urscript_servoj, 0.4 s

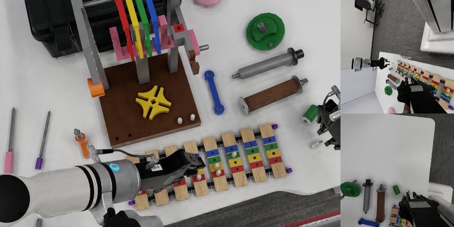R joints 27 89 -137 -81 53 67 122, 263 -263 46, 0 0 -100, -98 -20 0, 19. L joints -26 -99 139 73 -99 -35 163, 261 -10 102, 8 -75 -65, -19 63 -75, 18. Camera 110 69 822, 32 -9 -94, -27 -96 0
servoj([0.4719, 1.5574, -2.3894, -1.4131, 0.9167, 1.1742, 2.1297]) # right
rq_move(176) # right
servoj([-0.4622, -1.7246, 2.4340, 1.2794, -1.7286, -0.6147, 2.8482]) # left
rq_move(181) # left

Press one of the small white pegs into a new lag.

servoj([0.4674, 1.5728, -2.4006, -1.3682, 0.9141, 1.1406, 2.0891]) # right
rq_move(187) # left
